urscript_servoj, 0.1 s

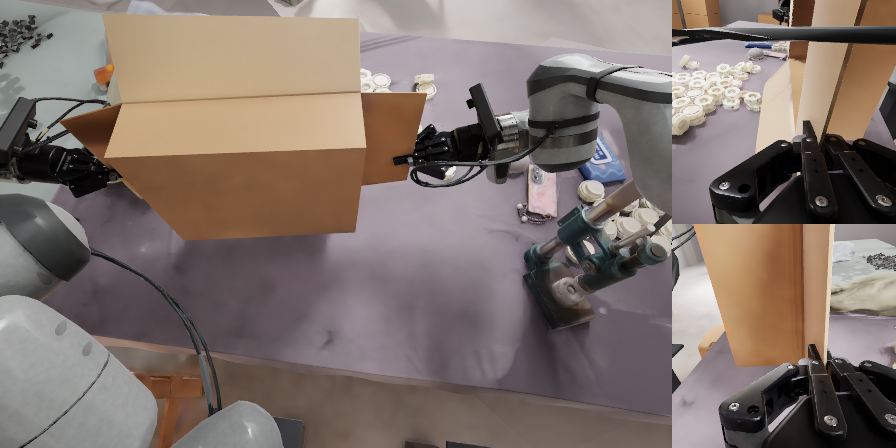R joints -19 29 24 -105 65 100 55, 580 9 270, -18 95 -25, 98 17 -7, 4. L joints 46 45 12 -74 -56 58 -45, 482 555 266, 15 -95 -27, -98 -18 7, 5. Camera 127 85 848, 45 5 -89, 12 -99 0
servoj([-0.3293, 0.5144, 0.4103, -1.8244, 1.1308, 1.7406, 0.9572]) # right
rq_move(243) # right
servoj([0.8072, 0.7881, 0.2177, -1.2931, -0.9860, 1.0150, -0.7793]) # left
rq_move(242) # left

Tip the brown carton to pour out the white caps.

servoj([-0.3165, 0.5188, 0.4020, -1.8151, 1.1425, 1.7660, 1.0671]) # right
rq_move(254) # right
servoj([0.7957, 0.7561, 0.2343, -1.3468, -1.0089, 1.0509, -0.8831]) # left
rq_move(255) # left
